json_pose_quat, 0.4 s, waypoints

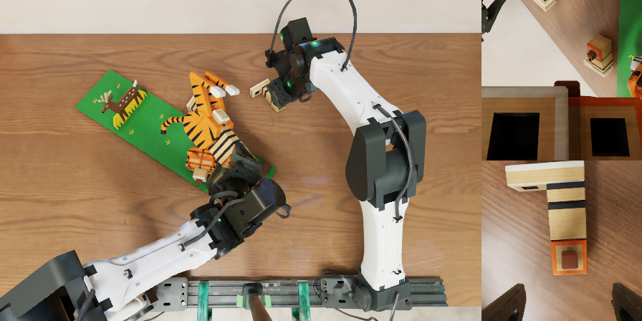R 490 -90 78, 22 14 -97, 50 -87 -1, 59. L 294 51 155, 91 10 -41, -38 60 -71, 63. Camera 65 33 784, 33 -1 -95, -1 -100 0
{"right": {"position": [0.490, -0.090, 0.078], "rotation": [0.038, -0.958, -0.254, -0.124], "gripper": 0.059}, "left": {"position": [0.294, 0.051, 0.155], "rotation": [0.504, -0.398, 0.738, -0.206], "gripper": 0.063}}

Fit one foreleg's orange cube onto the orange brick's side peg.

{"right": {"position": [0.488, -0.092, 0.068], "rotation": [0.034, -0.959, -0.258, -0.116], "gripper": 0.060}, "left": {"gripper": 0.023}}
